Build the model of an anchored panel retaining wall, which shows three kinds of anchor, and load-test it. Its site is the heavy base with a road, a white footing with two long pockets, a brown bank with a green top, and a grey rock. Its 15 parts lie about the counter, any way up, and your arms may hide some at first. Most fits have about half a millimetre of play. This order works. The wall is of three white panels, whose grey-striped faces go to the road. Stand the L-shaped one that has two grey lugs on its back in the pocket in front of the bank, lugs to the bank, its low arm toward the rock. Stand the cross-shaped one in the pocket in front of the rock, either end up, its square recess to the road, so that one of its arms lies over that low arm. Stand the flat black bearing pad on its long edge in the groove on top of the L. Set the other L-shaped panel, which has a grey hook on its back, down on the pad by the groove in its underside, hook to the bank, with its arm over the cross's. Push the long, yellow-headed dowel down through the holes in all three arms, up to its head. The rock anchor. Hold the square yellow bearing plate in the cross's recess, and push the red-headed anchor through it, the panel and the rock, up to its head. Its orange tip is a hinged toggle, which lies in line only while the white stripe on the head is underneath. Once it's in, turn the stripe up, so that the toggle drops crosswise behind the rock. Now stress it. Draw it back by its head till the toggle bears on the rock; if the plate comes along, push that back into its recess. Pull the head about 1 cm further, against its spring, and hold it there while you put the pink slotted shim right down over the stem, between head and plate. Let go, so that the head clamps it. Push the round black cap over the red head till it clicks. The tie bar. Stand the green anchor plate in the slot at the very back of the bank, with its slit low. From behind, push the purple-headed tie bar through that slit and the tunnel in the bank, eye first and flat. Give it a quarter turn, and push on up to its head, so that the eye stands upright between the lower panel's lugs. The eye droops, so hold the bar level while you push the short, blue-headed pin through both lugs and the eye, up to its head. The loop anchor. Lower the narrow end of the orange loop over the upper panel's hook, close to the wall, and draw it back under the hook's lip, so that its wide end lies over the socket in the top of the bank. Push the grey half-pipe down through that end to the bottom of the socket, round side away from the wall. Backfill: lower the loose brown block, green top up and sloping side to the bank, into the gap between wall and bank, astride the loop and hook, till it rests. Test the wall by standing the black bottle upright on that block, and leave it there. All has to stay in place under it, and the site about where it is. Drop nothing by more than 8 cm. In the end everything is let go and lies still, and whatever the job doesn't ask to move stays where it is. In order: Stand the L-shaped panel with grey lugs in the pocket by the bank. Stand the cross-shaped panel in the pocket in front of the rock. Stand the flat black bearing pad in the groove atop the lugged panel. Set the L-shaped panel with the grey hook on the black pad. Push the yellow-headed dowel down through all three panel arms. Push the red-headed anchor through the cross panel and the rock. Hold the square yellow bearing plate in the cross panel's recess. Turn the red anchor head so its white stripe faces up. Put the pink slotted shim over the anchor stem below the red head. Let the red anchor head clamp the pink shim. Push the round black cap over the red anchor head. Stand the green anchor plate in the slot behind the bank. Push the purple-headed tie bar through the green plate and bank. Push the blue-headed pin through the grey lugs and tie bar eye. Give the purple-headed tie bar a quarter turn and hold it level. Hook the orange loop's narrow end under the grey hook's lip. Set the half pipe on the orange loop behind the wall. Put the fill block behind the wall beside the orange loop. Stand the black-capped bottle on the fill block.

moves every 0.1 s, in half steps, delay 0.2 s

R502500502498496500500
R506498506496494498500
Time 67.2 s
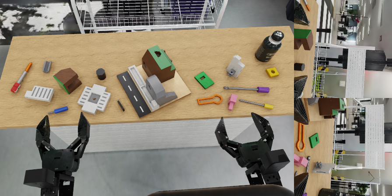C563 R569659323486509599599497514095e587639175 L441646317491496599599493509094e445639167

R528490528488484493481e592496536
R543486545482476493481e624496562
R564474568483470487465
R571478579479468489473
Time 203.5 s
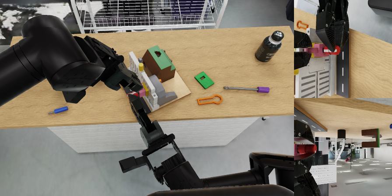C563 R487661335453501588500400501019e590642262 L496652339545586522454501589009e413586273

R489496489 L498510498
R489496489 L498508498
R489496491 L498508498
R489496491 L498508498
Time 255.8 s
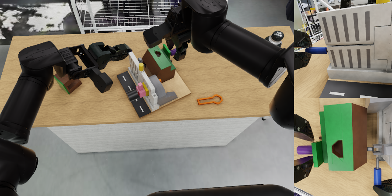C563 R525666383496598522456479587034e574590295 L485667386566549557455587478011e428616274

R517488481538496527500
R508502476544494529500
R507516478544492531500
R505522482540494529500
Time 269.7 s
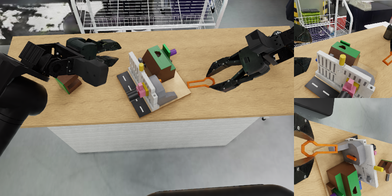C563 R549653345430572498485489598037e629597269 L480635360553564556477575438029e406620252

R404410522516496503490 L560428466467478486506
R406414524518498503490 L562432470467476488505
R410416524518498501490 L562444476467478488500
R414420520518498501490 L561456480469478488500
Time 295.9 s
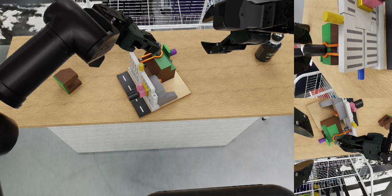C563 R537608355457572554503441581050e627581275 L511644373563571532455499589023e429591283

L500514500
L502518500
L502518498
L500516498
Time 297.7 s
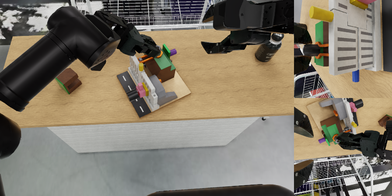C563 R537608355457572554503441581050e627581275 L511649373563571532455499589023e429594282

L504494498500502500507
L504494500
L502494502
hold
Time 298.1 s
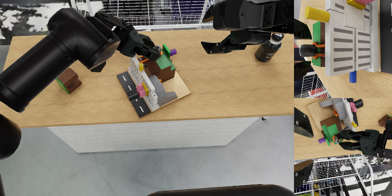C563 R537608355457572554503441581050e627581275 L511650373563571532455500589041e428594282

hold
L482480493
L467464484
L445450476494482500500
L434446470488464501500
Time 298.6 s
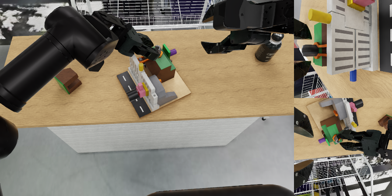C563 R537608355457572554503441581050e627581275 L508648372562571532455500589041e426593281

L416460472486446503513
L406476474482436503513
L398498471478432501517
L393504475478430501511
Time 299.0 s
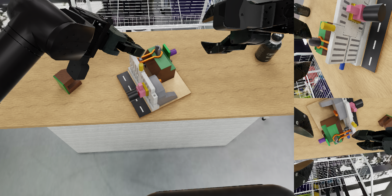C563 R537608355457572554503441581050e627581275 L492639367549576543429506570047e418592277

L379516474474422502515
L367520473470414502511e458514463
L360528471468410504515e458514461
L362538467468412506510e464516464
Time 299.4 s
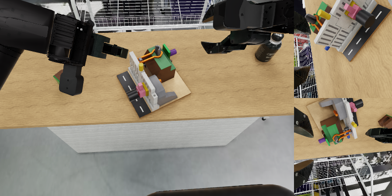C563 R537608355457572554503441581050e627581275 L474639363528582550406513531064e414596272

L386544470472422504513
L403540478476428502509
L411546480478432503506
L417550484478432503500
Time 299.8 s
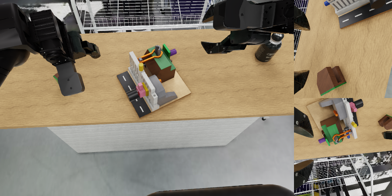C563 R537608355457572554503441581050e627581275 L447645358497592539406510468079e408599266

L439554490480444501500
L460554497484456499500e515502513
L480534497492476499500e505496508
L492508499498494502500
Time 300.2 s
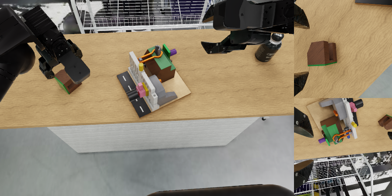C563 R537608355457572554503441581050e627581275 L432655356482596521429502430082e409602266

hold
hold
hold
hold
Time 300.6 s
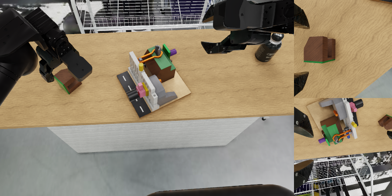C563 R537608355457572554503441581050e627581275 L430658355480597517434500425082e409602267

L498520504
L494534506
L494532502
L496526502
L498524504e498492502
L496526500e498492500
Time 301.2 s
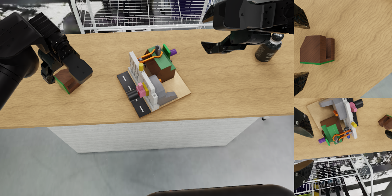C563 R537608355457572554503441581050e627581275 L429662356480597517434500425082e410603267

L492516501
L496510502
L498512502
L498516502
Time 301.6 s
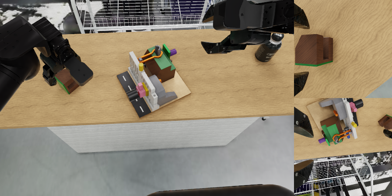C563 R537608355457572554503441581050e627581275 L429666357480597517434500425082e410602268

L496518500
L498516500
L500510500500500500460
L500506498500500500460e498492500
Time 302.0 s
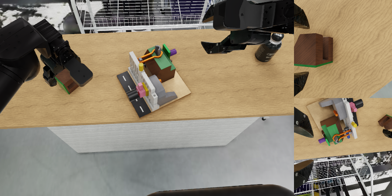C563 R537608355457572554503441581050e627581275 L428668358480597517434500425082e410602268

L500504498500500500460e496492500
L500500500500500500460
L500500500500500500460
L500500500500500500460
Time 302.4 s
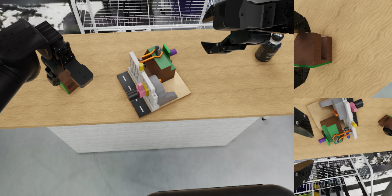C563 R537608355457572554503441581050e627581275 L428669357480597517434500425062e410602268

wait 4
L500478500
L502456500
L500444496499490480490
L499448488499478462490
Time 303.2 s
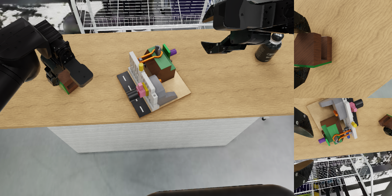C563 R537608355457572554503441581050e627581275 L428667357480597516434499425063e409601267

L483462479497468454490
L488478469497466448490
L484490463497466448490
L486494463495468448490
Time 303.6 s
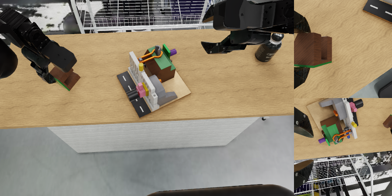C563 R537608355457572554503441581050e627581275 L428658353506599514449515415063e404599262

L489502461495468448490
L483506461495466448490
L483512457495466450490
L485514459495466450490
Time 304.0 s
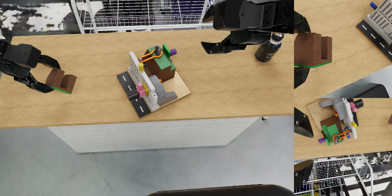C563 R537608355457572554503441581050e627581275 L426656346541590517480527406063e396601250

L485520457493468447490
L485524459493468447490
L481530459493466449490
L481534459493468449490
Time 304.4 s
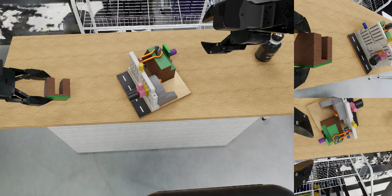C563 R537608355457572554503441581050e627581275 L424658338568568528514525404063e390602237

L483542461493468451490
L484548465495468454490
L490550471495476462490
L493554480494482468490
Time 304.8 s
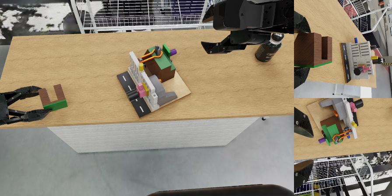C563 R537608355457572554503441581050e627581275 L421663331580540544544511411062e389606228

L497530492497490482490
L496514496
L498496502
L498496502
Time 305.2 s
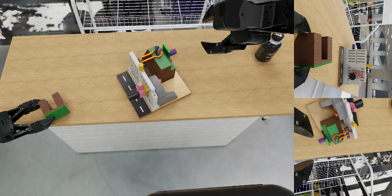C563 R537608355457572554503441581050e627581275 L421671328581526552554499416062e392613226

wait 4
L498506498
L498512498500500502490
L498516498
L500514498
L500514498
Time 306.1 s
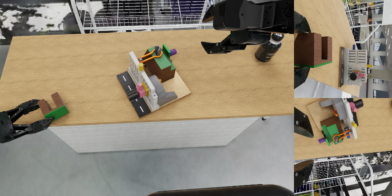C563 R537608355457572554503441581050e627581275 L420672328581526552554500416062e392613226

L502512498
L502508500
L502504500
hold
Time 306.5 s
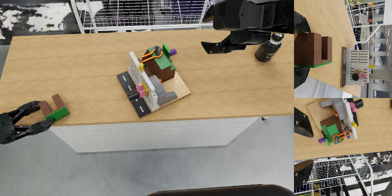C563 R537608355457572554503441581050e627581275 L420674327581527552555500416062e393615227

hold
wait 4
L500500500500500500517
L500500500500498500517
L500500500500500500515
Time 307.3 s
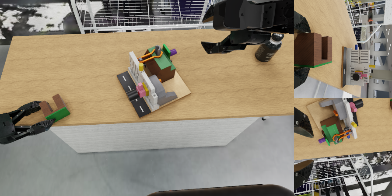C563 R537608355457572554503441581050e627581275 L420674327581527552554500416063e393615227

L500502496500500500507
hold
hold
hold
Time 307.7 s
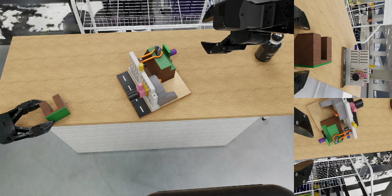C563 R537608355457572554503441581050e627581275 L420674328581526553555500416078e393615227

hold
L483488489
L465474480
L460462471496484502500
L464458468494470502500
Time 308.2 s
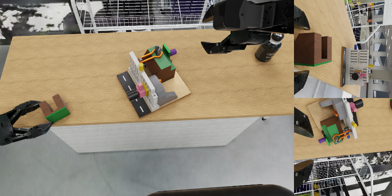C563 R537608355457572554503441581050e627581275 L418673326581526553555500416078e392612225

L499472462490460501500
L526488466488450501500
L547494463486448499506
L552494467486446497506
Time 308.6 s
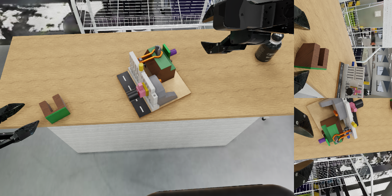C563 R537608355457572554503441581050e627581275 L410664322562530573576499435078e385592217

L556496472488446497507
L556496478488446497500
L555500482488446497500
L555498488490446499500e497530508
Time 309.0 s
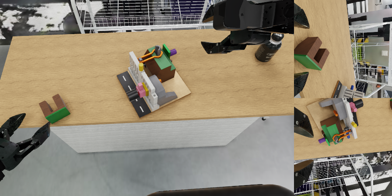C563 R537608355457572554503441581050e627581275 L416663318525538589596497474084e385574216

L554500496492446497500e496572504
L552504499490446497500
L546508507492446499500
L539504517494448500500
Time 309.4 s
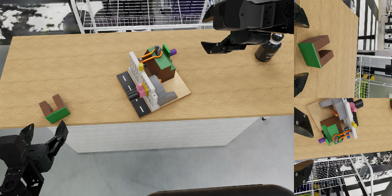C563 R537608355457572554503441581050e627581275 L424666315485546588598498517086e385584216

L518514523496458500500
L504516532498466500500
L495512520500480500500
L497500510e510520499
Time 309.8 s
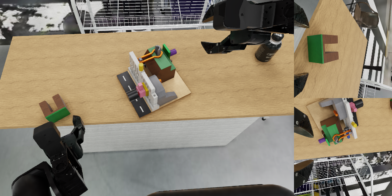C563 R537608355457572554503441581050e627581275 L429669317456550575586500550086e391613217

L496496504
hold
hold
hold
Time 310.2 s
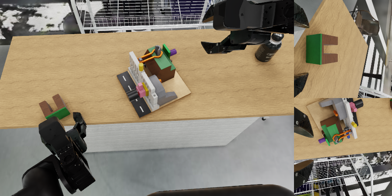C563 R537608355457572554503441581050e627581275 L429670319452550572584500555086e395620218

hold
L491516513
L482528525
L481522519
L485516517
L487516519500502500500
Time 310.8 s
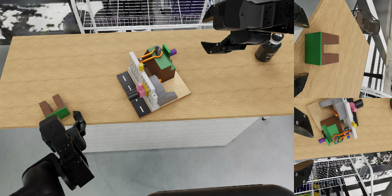C563 R537608355457572554503441581050e627581275 L427674321453550572584500555086e395621219

L487516517
L487512513e508514495
L493508510e511516493
L492510505
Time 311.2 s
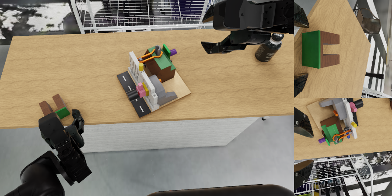C563 R537608355457572554503441581050e627581275 L425677325453550573584500554086e396622219

L491510507
L491510507
L493508510
L493506508
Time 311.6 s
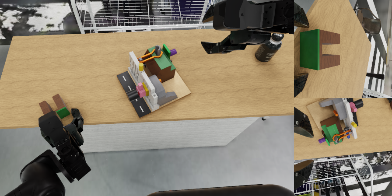C563 R537608355457572554503441581050e627581275 L423679326453550573584500554086e397624218

L496502506500500502460
L498498502500500500460
L500498502500500500460
L500498500500500500460
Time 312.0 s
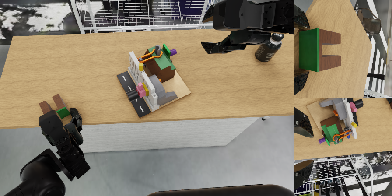C563 R537608355457572554503441581050e627581275 L423680327453550573584500554075e398625218

L500498500500500500460
L500498500500500500460
hold
hold
